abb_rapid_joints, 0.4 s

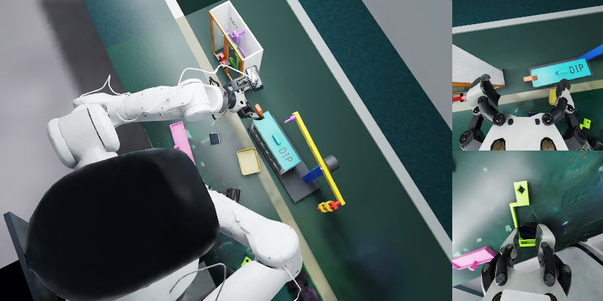R joints -3 -101 -39 -103 146 17 -69, 180 40 24, 20 -10 -98, -56 -83 -3, 34. L joints 88 -58 -82 -126 62 16 -57, 457 250 206, 79 -11 -60, -14 -99 0, 120. Camera 187 -75 1213, 10 21 -97, 90 -45 0
T_ROB_R: MoveAbsJ [-2.6,-101.5,-39.0,-102.8,146.1,16.8,-69.4], vmax, fine, tool0;
T_ROB_R: g_MoveTo 34.3;
T_ROB_L: MoveAbsJ [88.0,-58.2,-81.6,-125.7,62.4,16.5,-57.2], vmax, fine, tool0;
T_ROB_L: g_MoveTo 120.2;

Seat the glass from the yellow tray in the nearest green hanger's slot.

T_ROB_R: MoveAbsJ [-2.9,-101.9,-39.1,-102.7,146.2,16.6,-69.6], vmax, fine, tool0;
T_ROB_R: g_MoveTo 27.1;
